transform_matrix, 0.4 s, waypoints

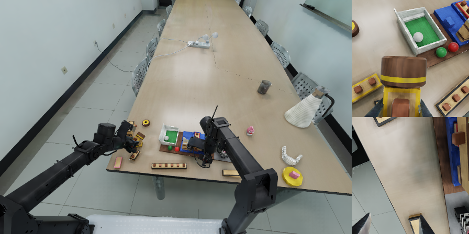R 299 -225 129, -3 2 -100, 90 -43 -3, 45. L 359 131 171, 58 -50 -64, -59 -80 9, 31. Camera -64 -69 820, 67 0 -74, 2 -100 2
right matrix: 0.430 0.902 -0.026 0.299 0.903 -0.430 0.017 -0.225 0.004 -0.031 -1.000 0.129; gripper: 0.045
left matrix: 0.554 -0.595 0.582 0.359 -0.329 -0.799 -0.503 0.131 0.764 0.088 -0.639 0.171; gripper: 0.031

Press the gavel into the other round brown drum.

right matrix: 0.142 0.989 -0.037 0.282 0.895 -0.145 -0.422 -0.315 -0.423 0.027 -0.906 0.097; gripper: 0.043
left matrix: 0.818 -0.185 0.545 0.417 -0.122 -0.981 -0.151 0.209 0.563 0.057 -0.825 0.122; gripper: 0.000
